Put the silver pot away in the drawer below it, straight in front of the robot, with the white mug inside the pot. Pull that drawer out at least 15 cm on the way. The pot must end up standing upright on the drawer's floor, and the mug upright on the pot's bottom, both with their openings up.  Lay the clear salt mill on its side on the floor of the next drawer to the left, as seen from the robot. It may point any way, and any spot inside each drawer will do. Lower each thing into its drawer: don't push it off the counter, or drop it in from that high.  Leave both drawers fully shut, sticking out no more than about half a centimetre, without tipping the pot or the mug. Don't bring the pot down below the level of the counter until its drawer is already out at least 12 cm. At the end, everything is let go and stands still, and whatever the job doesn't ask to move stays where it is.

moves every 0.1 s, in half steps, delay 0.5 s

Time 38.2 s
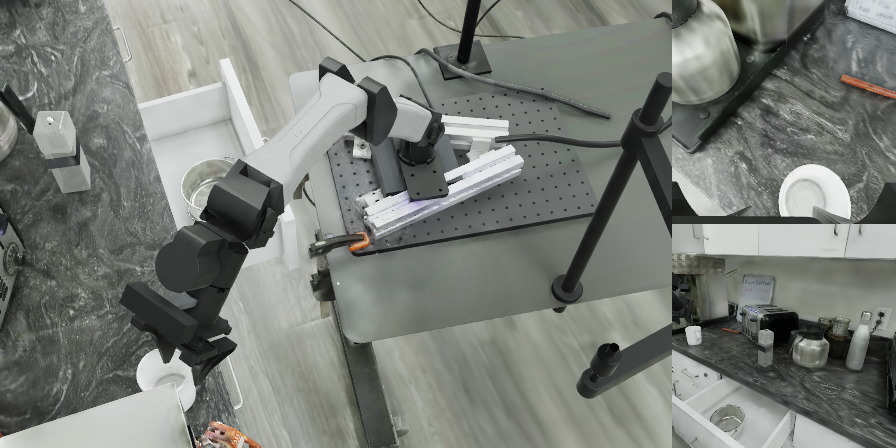C557 R457757360460568439417501556050

R497512492498498501500
R500512496
R497504491498498501486
R493506488496498501486
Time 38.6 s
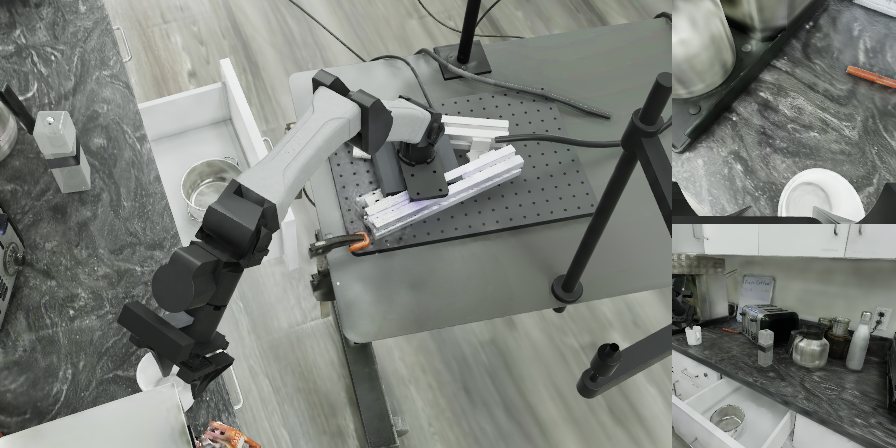C557 R455764357461569439417501556050

R493508486
R493500488494498502500
R497492491495498504500
R497488491494498502500
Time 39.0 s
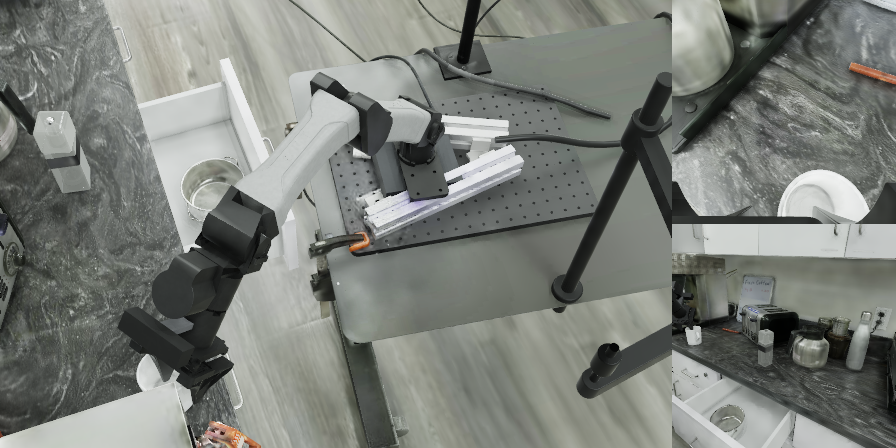C557 R455767357461570440417501556036

R497490492
R497488492
R497488492
R497488492
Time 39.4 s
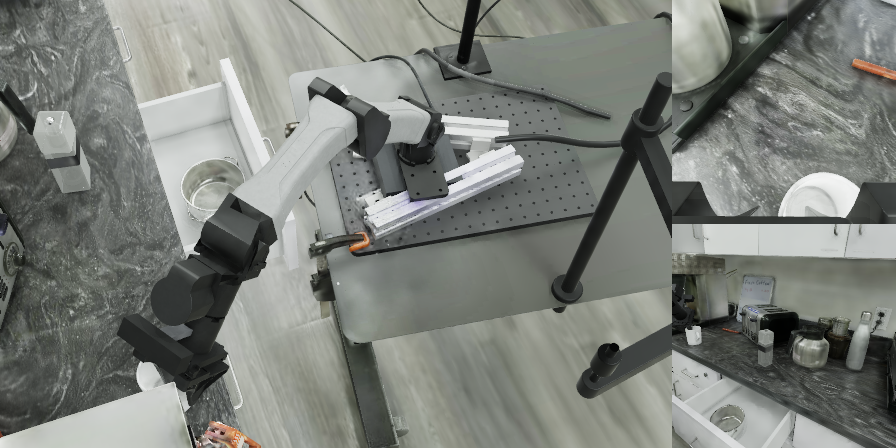C557 R454769356461570440417501556037

R500490494
R499490496
R499490496
R499492498
R499492498
